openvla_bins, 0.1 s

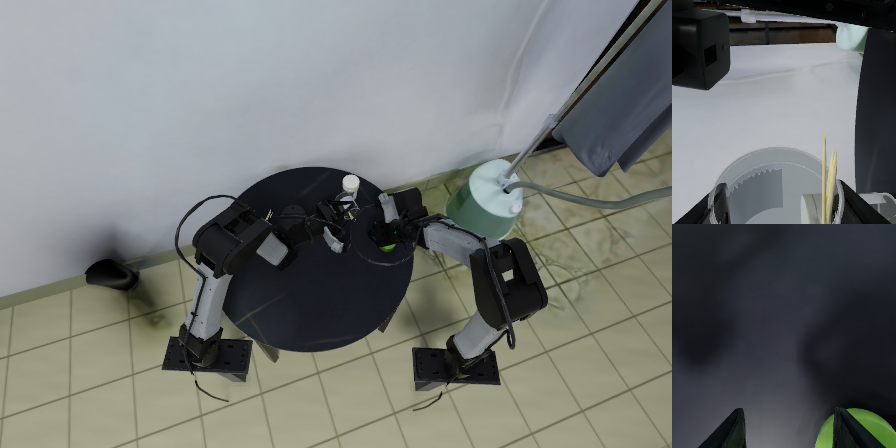R 117 25 1032, -44 8 89, 87 -21 45, 41. L 36 -38 1012, 86 -40 31, -7 52 85, 48. Camera 962, 2 -50 -87

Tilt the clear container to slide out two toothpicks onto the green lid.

125 127 128 127 128 129 81 128 128 128 128 128 128 111
